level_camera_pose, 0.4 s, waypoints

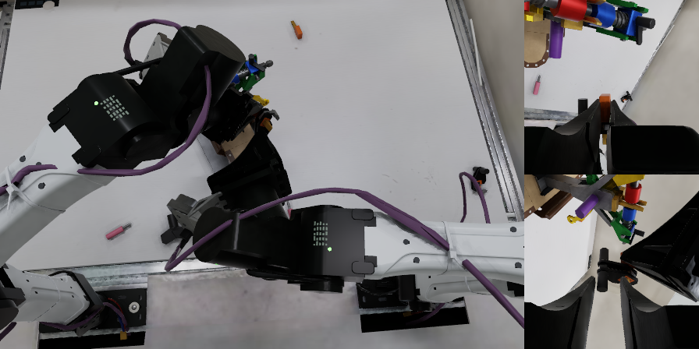R -10 527 231, -32 39 87, -21 -92 34, 27. L -24 514 287, 28 73 63, 54 -66 52, 11. Camera 804, -1 94 33, 100 1 0
R497632308468539587479408534027 L494628322528573563554434552011

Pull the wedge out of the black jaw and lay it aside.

R498633308466538586479408532027 L494628322529572563554434552000
